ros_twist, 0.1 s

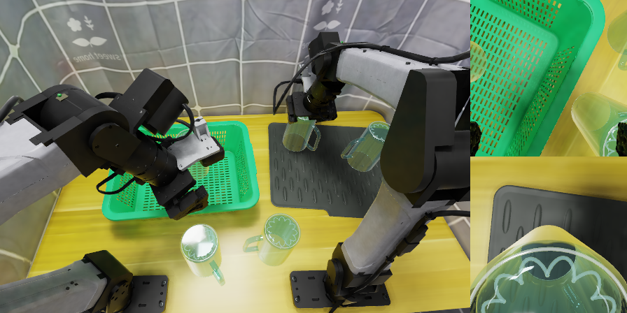R 404 -210 113, 33 1 -94, 5 -100 0, 73. L 160 73 181, 17 -36 -92, -87 -50 4, 93. Camera -67 3 592, 59 -3 -81, -3 -100 2

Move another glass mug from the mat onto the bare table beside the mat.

right_twist: {linear: {x: -0.073, y: -0.021, z: 0.092}, angular: {x: 0.05, y: 0.00, z: -0.09}}
right_gripper: {position: 0.067}
left_twist: {linear: {x: 0.073, y: 0.020, z: 0.014}, angular: {x: 0.02, y: -0.05, z: 0.52}}
left_gripper: {position: 0.094}
